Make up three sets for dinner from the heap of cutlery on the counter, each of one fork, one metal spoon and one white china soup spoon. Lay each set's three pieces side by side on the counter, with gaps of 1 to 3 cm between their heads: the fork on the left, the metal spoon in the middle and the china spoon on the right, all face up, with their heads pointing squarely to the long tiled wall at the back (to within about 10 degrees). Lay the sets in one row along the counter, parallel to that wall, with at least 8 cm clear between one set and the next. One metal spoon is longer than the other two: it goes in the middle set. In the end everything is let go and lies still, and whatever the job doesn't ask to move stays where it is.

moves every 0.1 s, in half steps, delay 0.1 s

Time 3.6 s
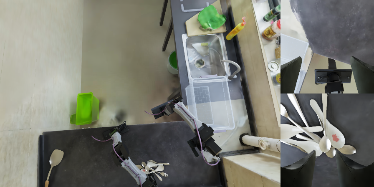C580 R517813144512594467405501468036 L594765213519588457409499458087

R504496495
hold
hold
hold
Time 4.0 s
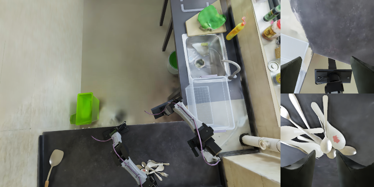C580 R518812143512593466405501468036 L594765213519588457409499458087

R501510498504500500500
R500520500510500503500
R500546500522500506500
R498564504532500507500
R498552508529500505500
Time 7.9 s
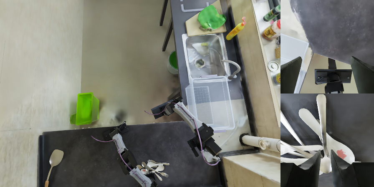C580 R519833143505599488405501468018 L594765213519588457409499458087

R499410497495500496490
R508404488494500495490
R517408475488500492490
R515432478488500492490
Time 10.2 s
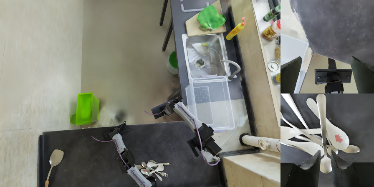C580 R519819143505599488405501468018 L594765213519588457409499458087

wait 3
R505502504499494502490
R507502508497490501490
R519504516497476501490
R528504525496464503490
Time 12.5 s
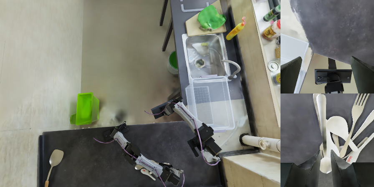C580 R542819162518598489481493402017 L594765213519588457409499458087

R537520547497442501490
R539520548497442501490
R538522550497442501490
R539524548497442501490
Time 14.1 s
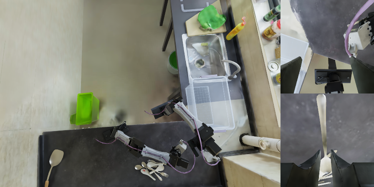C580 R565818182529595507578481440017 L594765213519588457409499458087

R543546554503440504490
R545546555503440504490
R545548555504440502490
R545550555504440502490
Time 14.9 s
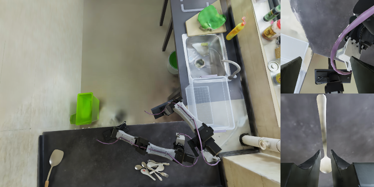C580 R577819193525595521597476489017 L594765213519588457409499458087

R518574536506472510490
R510574529506480510490
R507568528506488510490
R502566528507490512490
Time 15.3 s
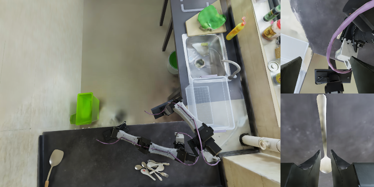C580 R580823195522595524597477501017 L594765213519588457409499458087

R500570527506492514490
R500572527507494512490
R500568527507494512490
R496566527506494514490
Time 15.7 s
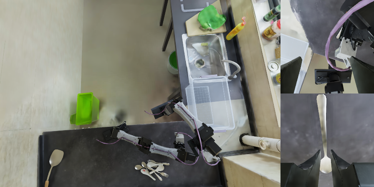C580 R581825195521595525598478503017 L594765213519588457409499458087

R497566525506494514490
R499560526506496512490
R499554526506496510490
R496550527506496512490
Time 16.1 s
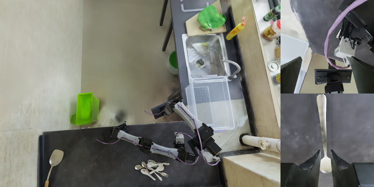C580 R581827195519595525598479503017 L594765213519588457409499458087

R496550527506496512490
R497550525506496510490
R498544521505496509490
R495532515504498506490
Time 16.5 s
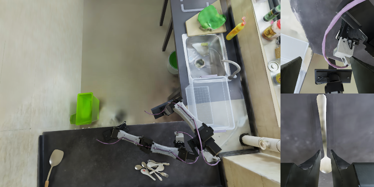C580 R581830197517595526598481504017 L594765213519588457409499458087

R495518506502500505526
R496508500501500503526
R498502499500500500521
hold
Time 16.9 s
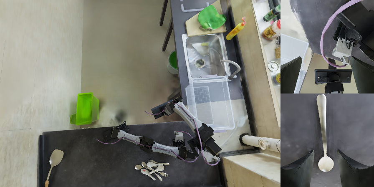C580 R580833198514595528599484505042 L594765213519588457409499458087

hold
hold
hold
R501496498
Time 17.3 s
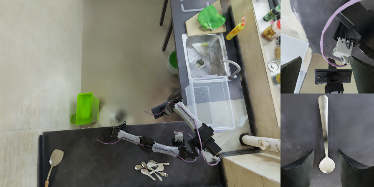C580 R580834198514595528599484505042 L594765213519588457409499458087

R501494498
R501496498
R501496498
R501496498
R501496498
R501496498
R501496498
R501496498
R501496498
R501496498
R501496498
R501496498
R501484498
R500474500499500497500
R501448498497502492500
R497424496497502488500
R483416489496512489518
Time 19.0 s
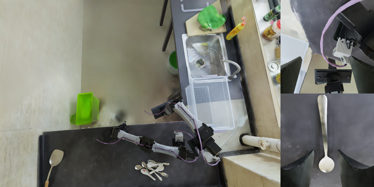C580 R580832198514595528599484505042 L594765213519588457409499458087

R476418482495522491518
R463444471497536496511
R451472459498548504500
R439488446498556508500
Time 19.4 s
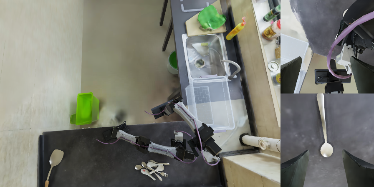C580 R577822198522594525598478498060 L594765213519588457409499458087

R437488443497562510500
R437482443497562510500
R440478444498562508500
R440478444498562508500
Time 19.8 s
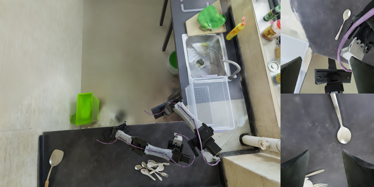C580 R568822191524595519594482472060 L594765213519588457409499458087

R440482444498562508500
R439484446498562508500
R439482446498562508500
R439482446499562506500
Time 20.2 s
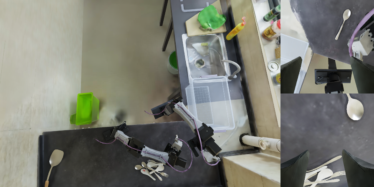C580 R559821184524596513584486447060 L594765213519588457409499458087

R442482445499562506500
R439482446499562506500
R440482449499562506500
R440482449499562506500
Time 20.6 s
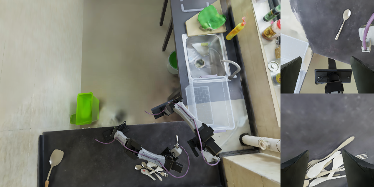C580 R549820176523597507564491423060 L594765213519588457409499458087

R440482449500562504500
R440482449500562504500
R440484449500560504500
R440484449500560504500
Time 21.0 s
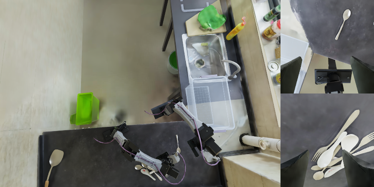C580 R541819169522598502540493409060 L594765213519588457409499458087

R439484452502560505500
R439484452502560505500
R436484453504560506500
R434484457504560506500
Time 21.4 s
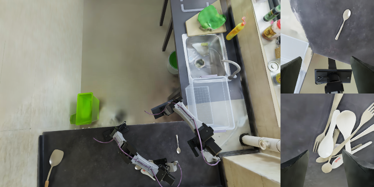C580 R533818162521598499514496401060 L594765213519588457409499458087

R434484457504560506500
R436482458504560506500
R435482460504560506500
R440480458502558505500
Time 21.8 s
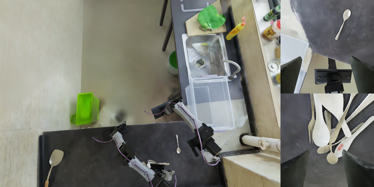C580 R524818157518598498489500401060 L594765213519588457409499458087

R447480459501554503500
R459478465499544502500
R466478468497538501500
R471476473497532501500
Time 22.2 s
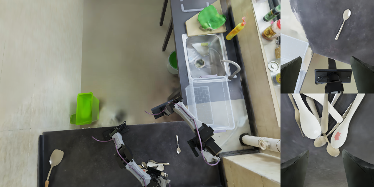C580 R517818152515599497466503406060 L594765213519588457409499458087

R475476473497530501500
R477476473497526501500
R482476473496524500500
R484480477495520502500
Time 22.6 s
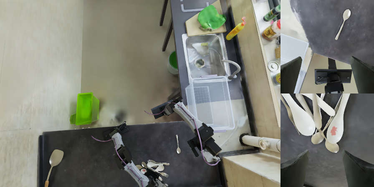C580 R513817150515599497455504411060 L594765213519588457409499458087

R484482477495518502500
R483482476495520502500
R481482475496520503500
R484482477496516503500
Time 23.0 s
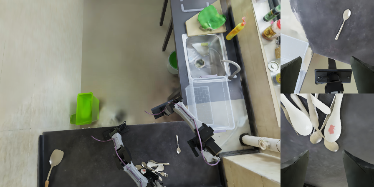C580 R512817149515599497450505414060 L594765213519588457409499458087

R492482480495512502500
R494486484495508502500
R494488486496508503500
R494488486496508503500
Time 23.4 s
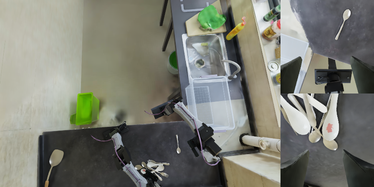C580 R511816148515599496447505415060 L594765213519588457409499458087

R494488486495506502500
R494492486496506503500
R494498490
R496498494
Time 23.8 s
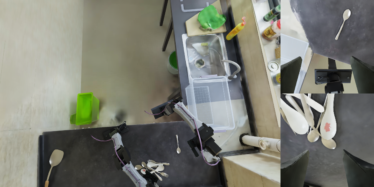C580 R511814147514599494445503416060 L594765213519588457409499458087

R498506499
R499506502
R501506503
R502506501
R502506501
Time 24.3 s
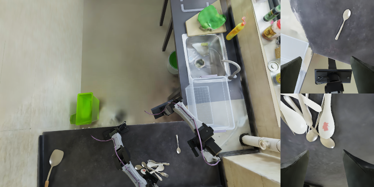C580 R510813146514599493444502417060 L594765213519588457409499458087

R502506501
hold
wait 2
R500508500504498500500
R500514500509498500500
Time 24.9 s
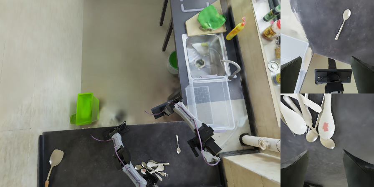C580 R510814146513599494444502417060 L594765213519588457409499458087

R500530500521496499500
R501540498530496499500
R504550497538494496500
R509554500538494494500
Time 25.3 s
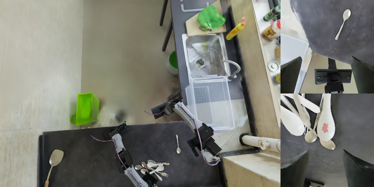C580 R509819145510599505443509418060 L594765213519588457409499458087

R513552500531494491500
R515548501522494491500
R513538502513494491500
R510532503509496491500
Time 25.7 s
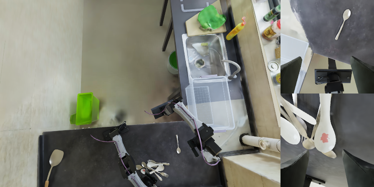C580 R509829145508597521443522421060 L594765213519588457409499458087

R508526502506496492500
R507528503505496494500
R504526506506496496500
R503524508506496496500
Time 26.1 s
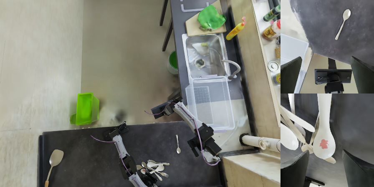C580 R510833145509597523444524421060 L594765213519588457409499458087

R502518510506496496500
R503514508504496495500
R502512510504498495500
R502512510506498496500
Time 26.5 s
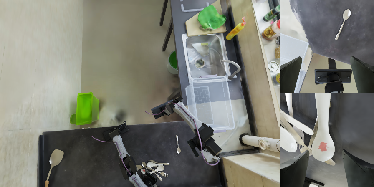C580 R510833145509597523444524421060 L594765213519588457409499458087

R501512512506498496500
R502510510506498496500
R500510509505498498500
R500506504
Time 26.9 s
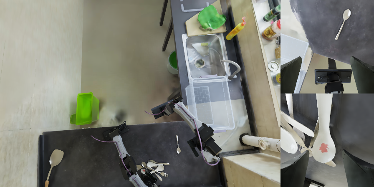C580 R510834146510596525445526421060 L594765213519588457409499458087

R498504504501498498460
R499504502501498498460
R498500499500500500460
R498498499500500500460
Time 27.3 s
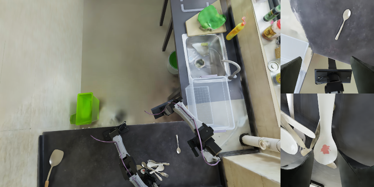C580 R510835146511596526445527421042 L594765213519588457409499458087

R500498500500500500460
R500498500500500500460
R498494499
R498490499498500499490
R499472497495500497490
R498456499493500497490
R498434499491500496490
R500412496489500495490
R502406492488500492490
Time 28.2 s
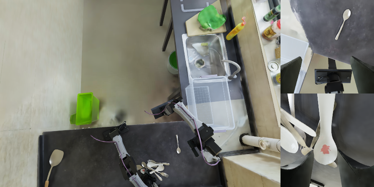C580 R509834147510596527445528421042 L594765213519588457409499458087

R510410480485500490490
R509426482486500491490
R508442484486500491490
R506456487488500492490
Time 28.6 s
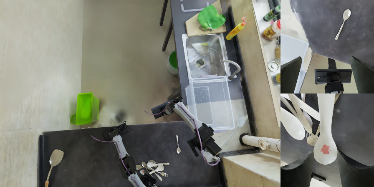C580 R510827147510596527446528421042 L594765213519588457409499458087

R505458489489500495490
R507458490489500495490
R507458490489502495490
R506464492489502495490
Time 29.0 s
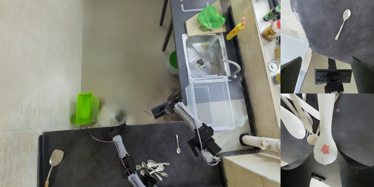C580 R510826146511596526446527420042 L594765213519588457409499458087

R503470495493502497490
R502482496
hold
R499506502
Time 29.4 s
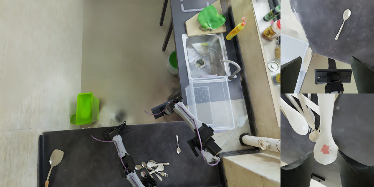C580 R510821145514597522447525419042 L594765213519588457409499458087

R499506502
R499506502
R499506502
R499506502
R499506502
R499506502
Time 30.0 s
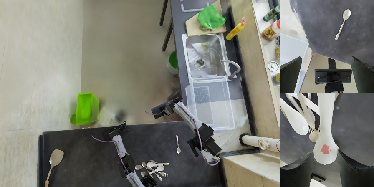C580 R510821145514597521446525420042 L594765213519588457409499458087

R499504502
R499504502
R502506505500494500490
R507506508499488502490
R518506518497474501490
R526506524495462502490
R539508534495450502490
R543508539494446499490
R540508537494444499490
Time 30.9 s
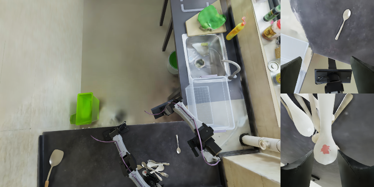C580 R515821148510597521459523412042 L594765213519588457409499458087

R536508535494444499490
R535506533493444501490
R537504534492442498490
R539506534492442498490
